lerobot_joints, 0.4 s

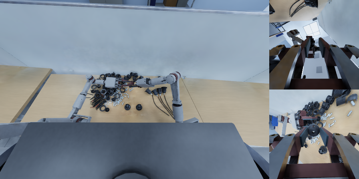R joints 117 -95 -106 -106 33 96 31, 474 17 183, 33 63 -70, 14 -77 -62, 35. L joints -102 -92 98 -77 -98 90 -69, 500 40 169, -15 -98 14, 93 -9 35, 24. Torso joints 554. Base. Head 0 60. Camera 117 -2 744, 50 -1 -87, 0 -100 1
{"right_j1.pos": 117.1, "right_j2.pos": -95.2, "right_j3.pos": -106.1, "right_j4.pos": -106.2, "right_j5.pos": 32.9, "right_j6.pos": 96.2, "right_j7.pos": 31.4, "right_grip.pos": 44, "left_j1.pos": -101.9, "left_j2.pos": -92.2, "left_j3.pos": 98.1, "left_j4.pos": -77.3, "left_j5.pos": -97.8, "left_j6.pos": 90.4, "left_j7.pos": -68.8, "left_grip.pos": 30, "t1.pos": 553.7, "forward.pos": 0.0, "left.pos": 0.0, "turn_left.pos": 0.0, "pan.pos": 0.0, "tilt.pos": 60.0}

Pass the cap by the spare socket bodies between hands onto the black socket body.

{"right_j1.pos": 117.1, "right_j2.pos": -95.2, "right_j3.pos": -106.1, "right_j4.pos": -106.3, "right_j5.pos": 32.9, "right_j6.pos": 96.2, "right_j7.pos": 31.4, "right_grip.pos": 0, "left_j1.pos": -102.1, "left_j2.pos": -91.7, "left_j3.pos": 97.9, "left_j4.pos": -77.1, "left_j5.pos": -98.0, "left_j6.pos": 91.0, "left_j7.pos": -68.8, "left_grip.pos": 39, "t1.pos": 553.7, "forward.pos": 0.0, "left.pos": 0.0, "turn_left.pos": 0.0, "pan.pos": 0.0, "tilt.pos": 59.9}
